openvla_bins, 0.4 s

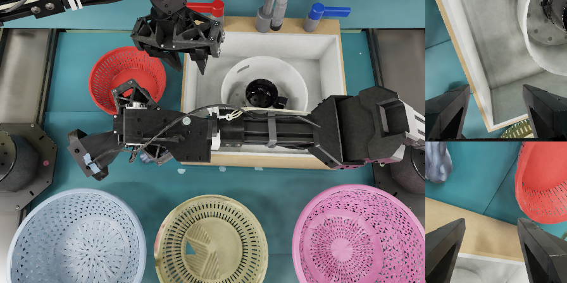R -125 -41 581, -13 -10 99, -50 -85 -15, 44. L -41 -148 551, 22 34 91, 94 17 -29, 44. Camera 677, 0 -28 -96

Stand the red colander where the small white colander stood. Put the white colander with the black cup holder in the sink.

159 132 115 128 127 128 177 100 127 104 128 130 126 177
